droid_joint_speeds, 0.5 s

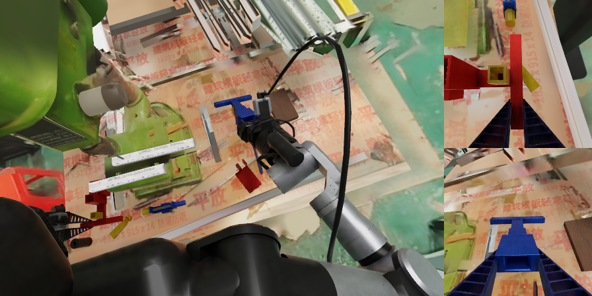R joints 23 -51 -2 -123 -36 27 -62, 372 -348 145, 83 13 -54, 1 -97 -24, 54. L joints -41 90 -74 -108 -57 -40 6, 221 250 93, -11 -56 -82, -99 15 3, 18. Camera 74 -247 843, 31 1 -95, -31 -94 -11

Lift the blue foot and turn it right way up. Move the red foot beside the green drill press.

[0.10, -0.40, -0.10, -0.06, -0.56, 0.02, 0.12, 0.86, -0.07, -0.07, -0.12, -0.35, -0.40, 0.28, -0.55, 1.00]
